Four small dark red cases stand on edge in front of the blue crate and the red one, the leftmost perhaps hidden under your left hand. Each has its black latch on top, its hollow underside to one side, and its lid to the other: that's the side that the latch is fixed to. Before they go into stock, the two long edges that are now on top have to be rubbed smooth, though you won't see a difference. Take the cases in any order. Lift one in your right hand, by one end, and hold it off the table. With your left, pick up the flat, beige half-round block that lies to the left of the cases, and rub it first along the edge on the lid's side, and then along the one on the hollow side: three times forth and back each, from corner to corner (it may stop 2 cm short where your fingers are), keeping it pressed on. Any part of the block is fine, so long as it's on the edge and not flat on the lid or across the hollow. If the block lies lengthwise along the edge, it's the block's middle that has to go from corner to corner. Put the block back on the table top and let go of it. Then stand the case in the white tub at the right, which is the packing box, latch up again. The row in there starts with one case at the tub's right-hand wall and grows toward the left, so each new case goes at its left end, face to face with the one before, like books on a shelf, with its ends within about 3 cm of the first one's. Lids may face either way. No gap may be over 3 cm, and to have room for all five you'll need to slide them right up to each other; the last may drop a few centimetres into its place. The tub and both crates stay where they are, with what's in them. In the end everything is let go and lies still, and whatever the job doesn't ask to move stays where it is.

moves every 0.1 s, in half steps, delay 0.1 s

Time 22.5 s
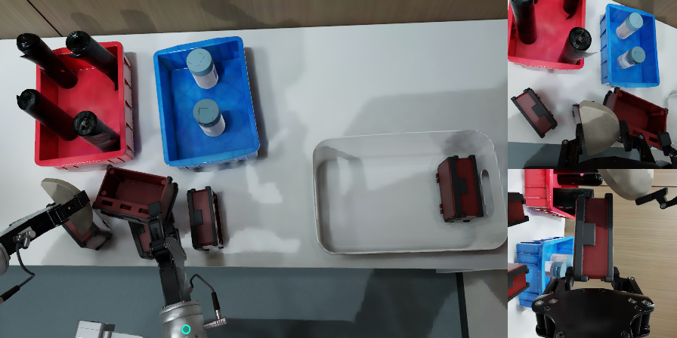C574 R447667276472515595509599487046e526606203 L417654277519581555591464521045e355633187

L496496504
hold
hold
hold
hold
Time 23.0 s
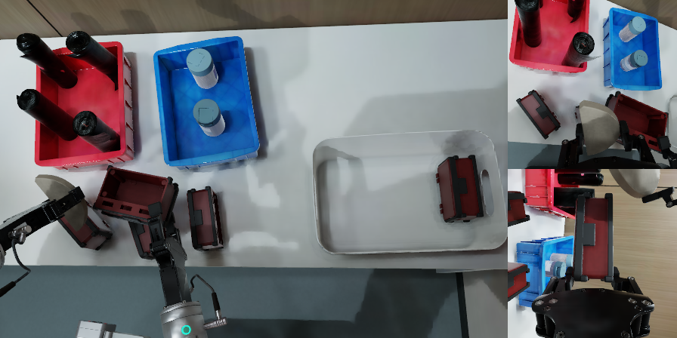C574 R447667276472515595509599488046e525606203 L416654278518582555591465522045e352628189

hold
L505506510498502498500
L509512517496504496500
L509512515
L507508510e491474511
L504506506e484470507
L492500507
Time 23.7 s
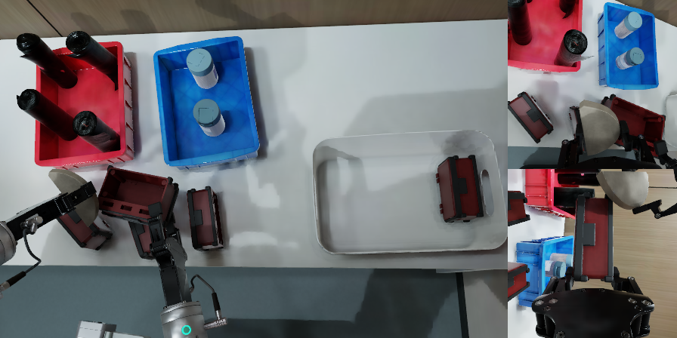C574 R447667276472514595510599488046e525606203 L419656281521582553591463521046e353626191

L508500499502498504500
L520498497504496504500
L547496491e515488517
L567494485504498502500e524484524
L575490485506500504500
